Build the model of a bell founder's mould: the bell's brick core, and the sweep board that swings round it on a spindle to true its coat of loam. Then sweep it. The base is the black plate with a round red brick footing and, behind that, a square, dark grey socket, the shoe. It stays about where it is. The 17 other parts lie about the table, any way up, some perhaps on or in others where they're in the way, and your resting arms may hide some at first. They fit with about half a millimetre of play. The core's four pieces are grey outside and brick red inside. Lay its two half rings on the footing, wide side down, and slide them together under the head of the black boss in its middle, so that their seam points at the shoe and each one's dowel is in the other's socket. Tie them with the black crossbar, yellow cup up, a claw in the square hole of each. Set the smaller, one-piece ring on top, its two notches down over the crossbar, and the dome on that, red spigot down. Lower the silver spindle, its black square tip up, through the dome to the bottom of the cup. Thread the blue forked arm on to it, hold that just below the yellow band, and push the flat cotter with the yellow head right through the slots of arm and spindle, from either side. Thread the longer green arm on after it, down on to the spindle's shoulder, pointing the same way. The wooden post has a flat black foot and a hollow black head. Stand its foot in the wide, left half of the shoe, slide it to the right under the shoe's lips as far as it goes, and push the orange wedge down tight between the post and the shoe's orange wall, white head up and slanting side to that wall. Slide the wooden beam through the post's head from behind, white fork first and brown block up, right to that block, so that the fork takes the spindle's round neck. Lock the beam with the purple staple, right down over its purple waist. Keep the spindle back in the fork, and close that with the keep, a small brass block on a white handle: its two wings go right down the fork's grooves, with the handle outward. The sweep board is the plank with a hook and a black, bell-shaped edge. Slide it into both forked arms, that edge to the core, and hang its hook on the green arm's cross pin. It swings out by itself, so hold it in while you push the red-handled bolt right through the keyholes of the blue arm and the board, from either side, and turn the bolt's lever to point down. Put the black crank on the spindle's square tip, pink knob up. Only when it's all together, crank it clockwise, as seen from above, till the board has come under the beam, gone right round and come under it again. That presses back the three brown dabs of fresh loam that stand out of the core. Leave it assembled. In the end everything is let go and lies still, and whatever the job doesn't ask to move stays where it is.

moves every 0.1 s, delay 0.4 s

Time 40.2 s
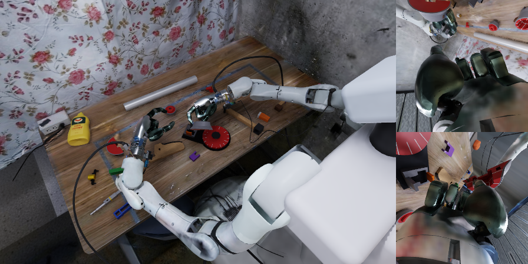C554 R500711413469517407593487467015e628676422 L471688402578530554446489584050e511689291

R513518501527489505490
R514520501527489505490
R514521501527488505490
R512523500523490504490
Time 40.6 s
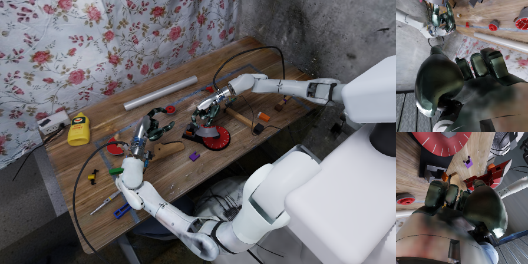C554 R506721415482556419598505481015e630672427 L471688402578530554446489584050e511689291

R510523499520491504490
R508520498512494502490
R506515497506497501490
R503510499
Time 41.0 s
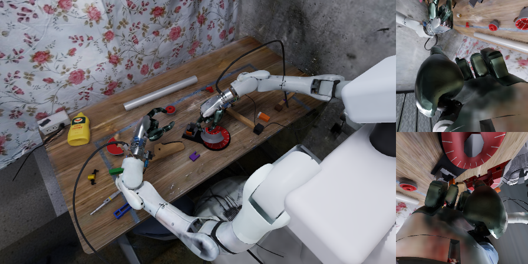C554 R511729416487579440599514498015e633670428 L471688402578530554446489584050e511689291

R502507499
R501504500
R501503501
R501502500
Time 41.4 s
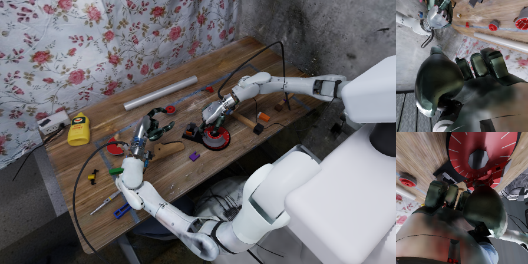C554 R513735416489586450598516505015e635670428 L471688402578530554446489584050e511689291

R501502500
R501502500
R501502500
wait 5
R500500501500501500490
R499505501
R499510500
R499510499
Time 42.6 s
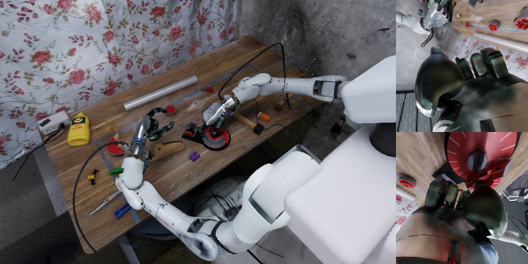C554 R513736416488586450599516505015e635671428 L471688402578530554446489584050e511689291

R500509498
R499505498
R499503498501500499490
R501502500
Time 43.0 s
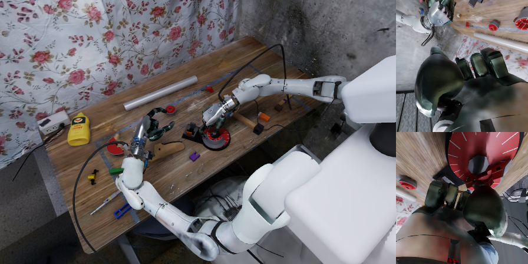C554 R513739416488586450599516504015e634671427 L471688402578530554446489584050e511689291

R502502502
R503502505
R504502507
R503502508
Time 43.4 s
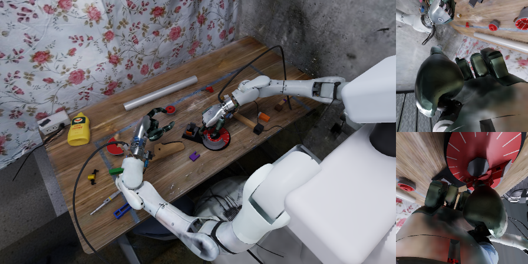C554 R513740416488586450599516504015e634671427 L471688402578530554446489584050e511689291

R503502507
R503502508
R504502508
R504502510
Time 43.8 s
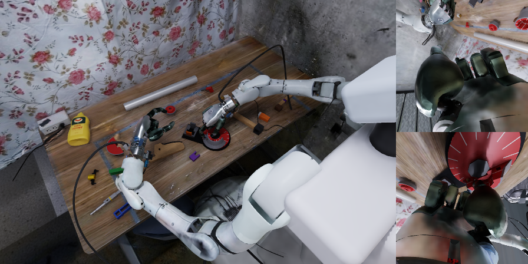C554 R513740417488586450599516505015e634671427 L471688402578530554446489584050e511689291

R504502510
R503502507
R502502505
R502502503
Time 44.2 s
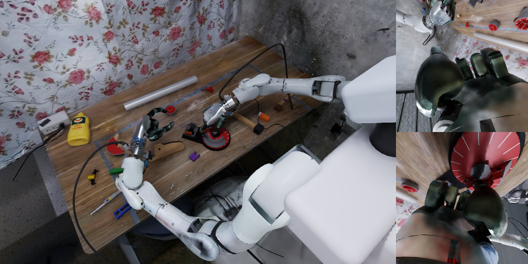C554 R514740420488586450599516505014e634670428 L471688402578530554446489584050e511689291

R502502503
R502501503
R502501503
R501501502
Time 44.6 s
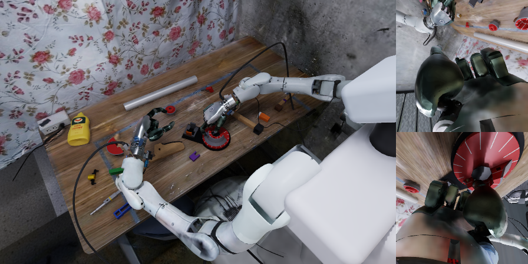C554 R514740421488586450599516505014e634670428 L471688402578530554446489584050e511689291

R501501501
R501501501
R501501501
R501501501
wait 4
R500501501500500500518
R500501501500500500518
R500501501500500500513
R500500498
R500500497
R500500497
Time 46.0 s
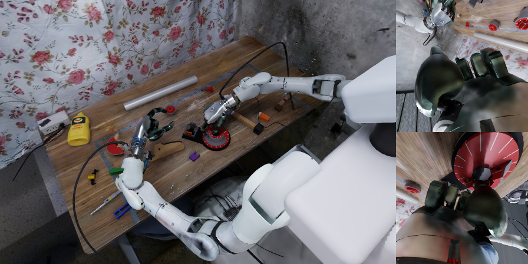C554 R515740422488586451599516504025e634670428 L471688402578530554446489584050e511689291

R500500497
R501493502
R502486506
R501475513
R501466517
R498474512 L494499498499499500500
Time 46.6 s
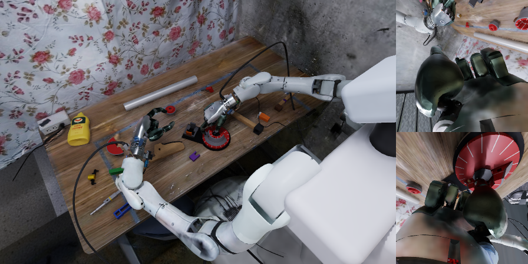C554 R516740422489586450599515504027e634669429 L471688402578530554446489584050e511689291

R495485504 L488497495497498500500
R496494498 L471501493491493500500
R496494498 L459507491485488500500
R496494498 L452513490480483500505
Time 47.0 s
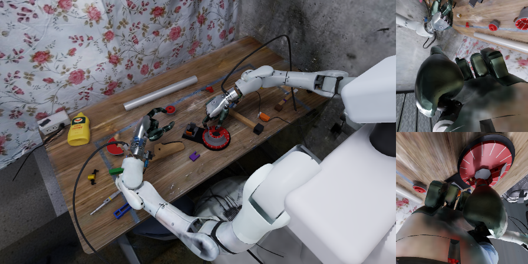C554 R517732428489586451599514504027e635667431 L471688402578530554446489584050e510689291

R496494498 L453517491478482501505
R496494498 L455519493478482501500
R497495499 L456519496478482500500
R498497500 L458520498479482500500e481485496
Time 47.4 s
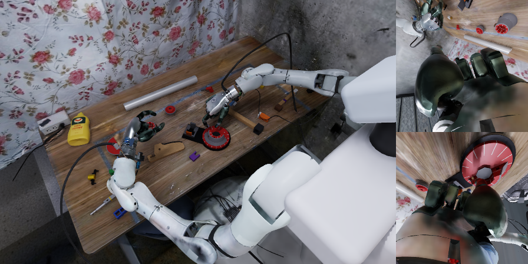C554 R517732427490586451599514504027e636666431 L456691400570541559434505575052e507686286

L459520501479482500500e476483504
L460522501478482500500
L461521504478483500500
L461521506479483500500
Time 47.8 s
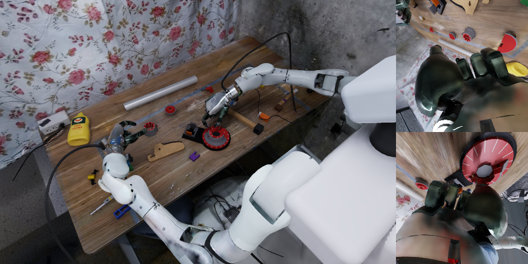C554 R516731427489586451599515504027e635666431 L434701397552562559415527546054e501681284

L461522507478483500500
L461525507478483500500
L461524509479483500500
L465524509481484500500
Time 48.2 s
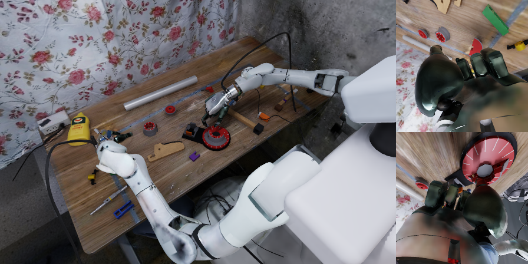C554 R516731427489586451599516504027e635666431 L419710396539577550408536516054e492675291

L471523511482486500500
L479519510487490500500
L485514510491493500500
L490510506494495500500
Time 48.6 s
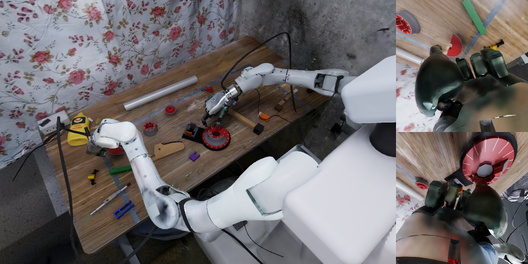C554 R516731427489586451599516504027e635666431 L404722396529590533409536481054e483666311

L497509505497497499500
L499505503
L501505502
L501503502
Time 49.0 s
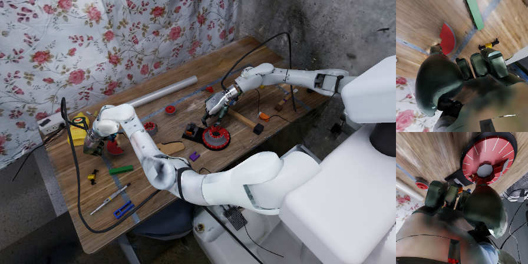C554 R516731427489586451599516504027e635666431 L397730398526594522412532465054e482658331

L501501502
hold
hold
hold
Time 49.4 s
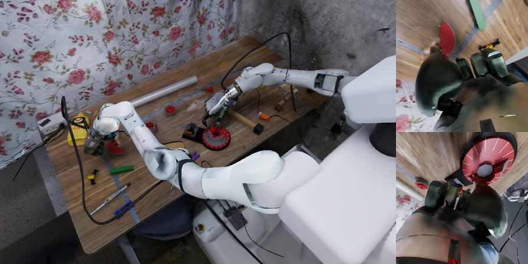C554 R516731427489586451599516504027e635666431 L397731398526594522412532464054e483656335

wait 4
L502508502499500501500
L503517505
L507525506
L508526505
L507521504
L506517503
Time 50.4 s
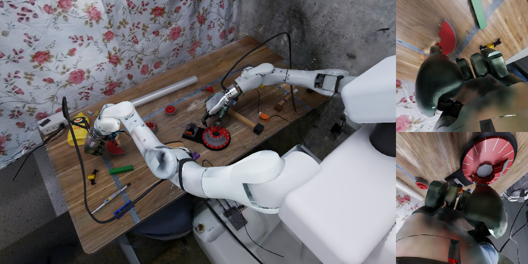C554 R516731427489586451599516504027e635666431 L397735400525595521412531465054e484656337

L504511502
L503508501
L501504501
hold
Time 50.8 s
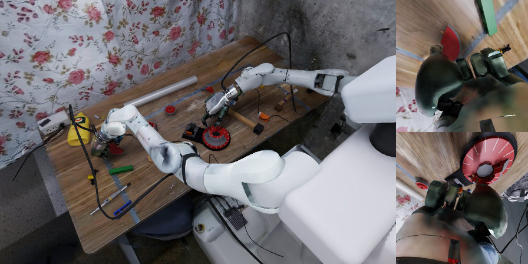C554 R516731427489586451599516504027e635666431 L399743402525594521412531465054e487656341

L500500500500500500460
L500500500500500500460
L500500500500500500469
L500501499499500500471
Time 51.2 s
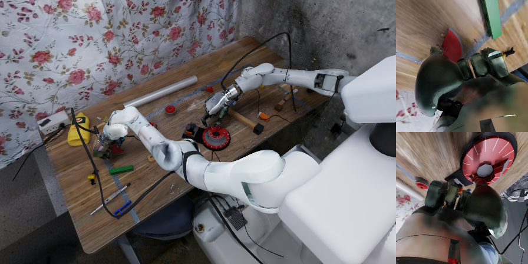C554 R516731427489586451599516504027e635666431 L400745402525594521412532464054e487655342

L500501499500500500471
L500501499500500500471
L500497499
L500493499
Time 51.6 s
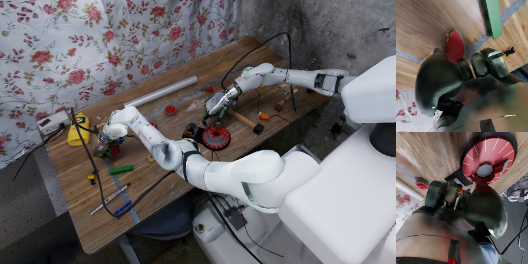C554 R516731427489586451599516504027e635666431 L400745402525594521412532464033e487655343

L499482500
L499475500
L498472501
L498473501
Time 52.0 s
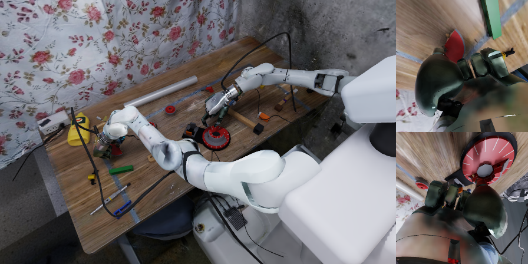C554 R516731427489586451599516504027e635666431 L400743402526594521412532464033e487656341

L498484500
L498493500
hold
hold
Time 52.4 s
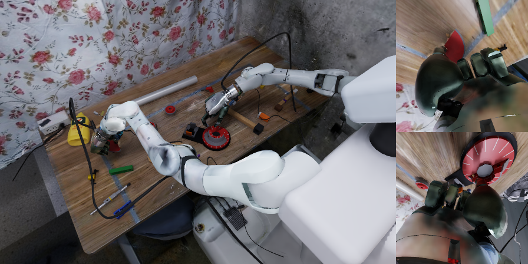C554 R516731427489586451599516504027e635666431 L400734402526594521412532464033e485657338

hold
hold
hold
hold
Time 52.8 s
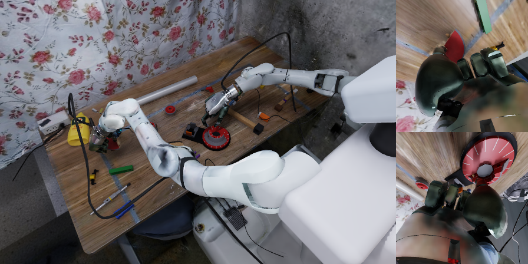C554 R516730427488586450599516504027e636665432 L400732402526594521412532464033e484656337

hold
R502494505498501501500 L499495499
R505487510497502501500 L498490499
R509479521491505503500 L503486505502503497490
R510474526485508505500 L510484512505506495490
R510475531482510506522 L528488526510510492490
R509477530481511506522 L544496535512512489490
R507477527480511505512 L555503538513513488490
R506477524480511505500 L554503536513512489490
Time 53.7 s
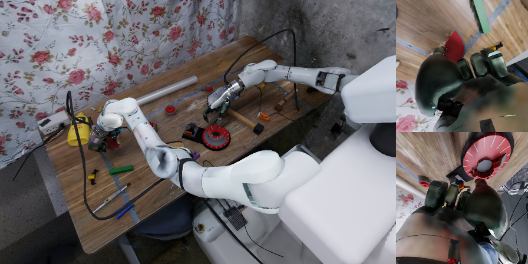C554 R518720433479575437597522494032e637664432 L403727405532592524412538471033e484657334

R503478521480510505500 L556502535514511488490
R501478518480510506500 L558502534514510488490
R499478517479510506500 L558499532515510488490
R500478516479510506500 L559497531515509488490
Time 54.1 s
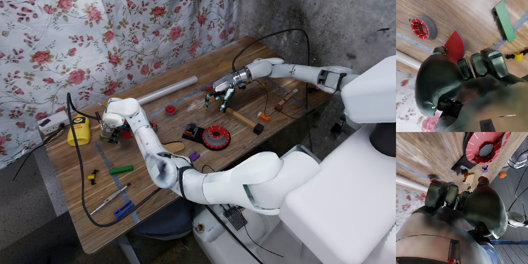C554 R520709442464555424593526475048e638664432 L421727418548582531415553491033e484662329

R498478515480510505500 L558494528515508488490
R498477513479510505500 L560492528516507487490
R497476512479510506500 L559488526517506486490
R497477511480510506500 L559485524517506486490e520520492
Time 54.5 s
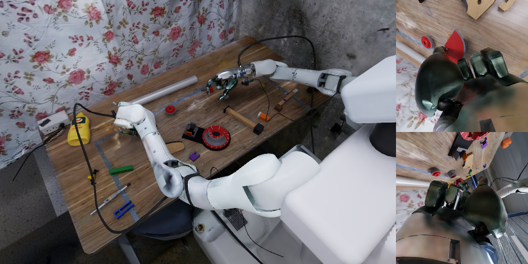C554 R519697450447523418584523452048e639667430 L446726433567564539427566517033e491671326

R496476510480509506500 L557479521518505485490e521519491
R495474509479509507500 L555475519519504485490
R493475507480509507500 L552468516520502483490
R493476505481509506500 L551464513520501482490
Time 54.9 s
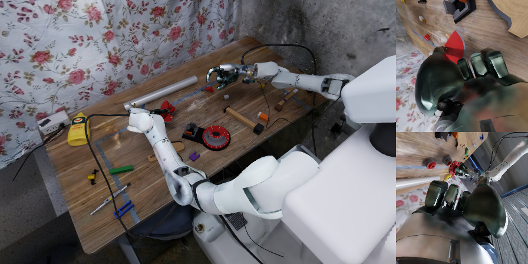C554 R517688456436497423575515436048e643670427 L467721442579543544441572537033e498678324

R493481501487506504500 L544457509521500481490
R493487496492503502500 L540452505521498479490
R494493496496501501500 L529450500521496477490
R496496496498501501500 L522450496521495476490
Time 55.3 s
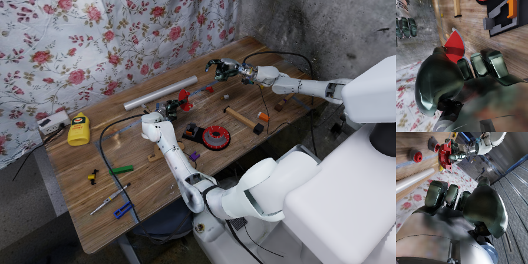C554 R515677461427470438565501424048e648672424 L489708449587512547459570559033e509685322

R497499498 L509454491519493476490
R498500497 L502456488518492476490e540509494
R499501498 L497469489514492479490e533506494
R499501498 L498482492510493483490
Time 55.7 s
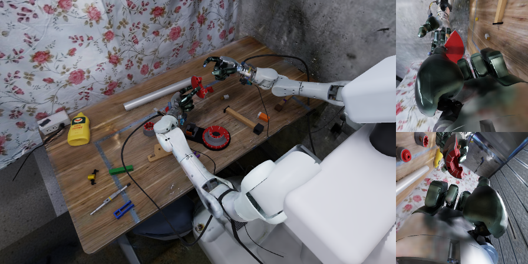C554 R513673460426463443562497422048e650673422 L502688451583471547477559577033e524691321

R500501498 L500495497505495489490
R500501498 L502500500503497494490
L501502501501499498490e498502494
L501502501e493502492
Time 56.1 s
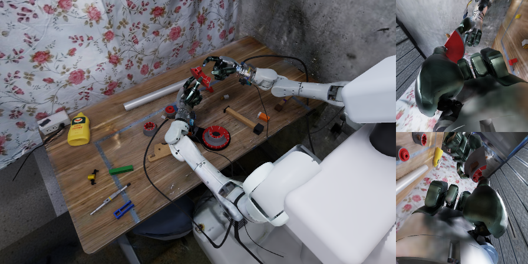C554 R512673460426463444562497421048e649673422 L502674447566440545484548586033e536694320

L502503501
L502502501
hold
hold
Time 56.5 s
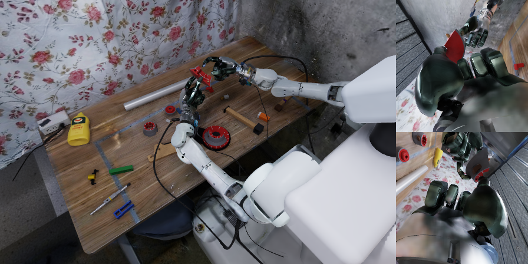C554 R512673459426463443562497422048e650673422 L503674447562436546484547587033e540695319

hold
hold
hold
hold
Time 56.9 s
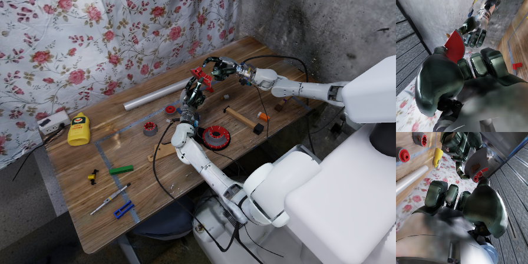C554 R512673459426463443562497422048e650673422 L503675447562436546485547587033e539695319

R494498496500501499500
R488495491501503499500
R485492487
R486493486
R488494489
R491494491
R492496493
R492496494
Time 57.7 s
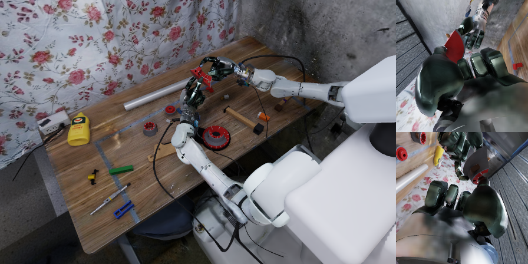C554 R507671456424465446559497419048e649674422 L503675447562436546485547587033e539695319

R492496494
R494497495
R494497494
R493497494
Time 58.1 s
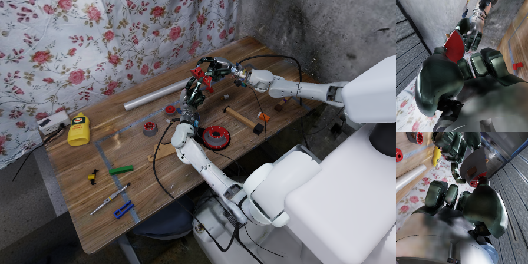C554 R504670454424465445559497420048e648674422 L503675447562436546485547587033e539695319

R495497495
R497498497
R499499498500500500460
R499499498500500500460
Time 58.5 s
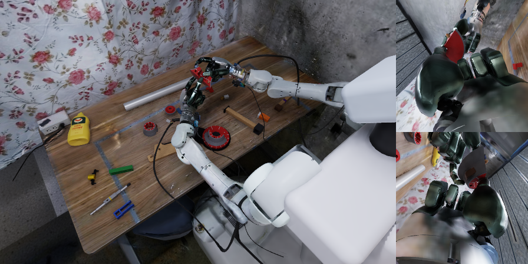C554 R502669452424464445559497420048e647674422 L503675447562436546485547587033e539695319

R499500498500500500475
R499501498500499500488
R499501498500499500488
R499501498500500500488
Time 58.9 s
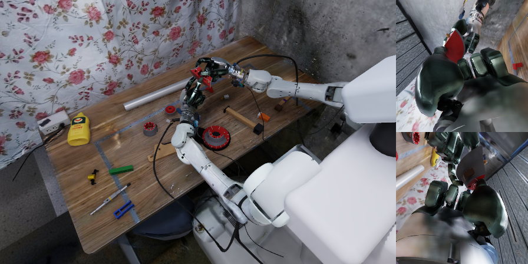C554 R502668452424464446559497419016e647674422 L504675447562436545485547587033e539695319

R500501498
R500500498
R500500498
hold
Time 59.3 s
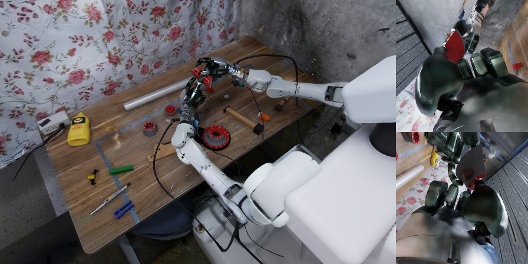C554 R502668452424464446559497419016e647674422 L503675447562436545485547587033e539695319

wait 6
L500500500500499500527
L500500500500499500527
L500500500500500500522
R500498506 L501502499500501499505
R501497506 L501502499
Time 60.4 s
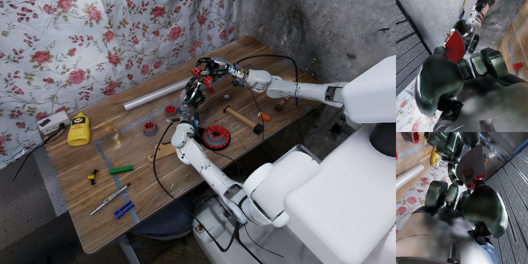C554 R502668451424464445560497420016e647674422 L503674447562436546484547587042e539695319

R501497505
R500498503
R500499502 L494507495
L487513491
